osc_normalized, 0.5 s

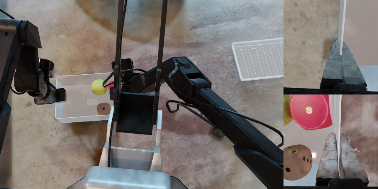R 344 78 54, 33 16 -93, 17 -98 -11, 2. L 296 322 58, 21 -6 -98, 18 -98 9, 2. Camera -139 -34 1153, 41 4 -91, 9 -100 0

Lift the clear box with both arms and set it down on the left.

[0.005, 0.014, 0.000, 0.002, 0.001, 0.026, 1.00, -0.003, 0.012, -0.016, 0.015, 0.005, 0.016, 1.00]
